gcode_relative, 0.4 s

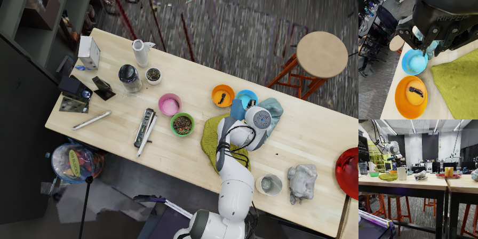R 655 69 85, 32 9 -94, -90 -27 -33, 33. Camera 178 199 1472, 21 11 -97, 46 -89 0

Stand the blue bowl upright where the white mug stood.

G91 G1 X0.4 Y1.0 Z0.1 A0.0 B0.0 C0.0 S33.5
